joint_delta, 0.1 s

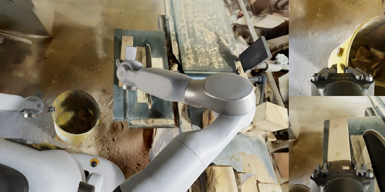R joints -149 -63 82 99 128 0 37, 596 -41 74, 62 23 -75, 29 -96 -5, 54. L joints 39 -42 64 -70 -117 -1 -29, 332 344 -336, 25 8 -96, 34 -94 1, 16. Camera 76 -183 884, 42 0 -91, 29 -95 13

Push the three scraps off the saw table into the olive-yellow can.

R500500500500500500500472 L538474479552522503524484
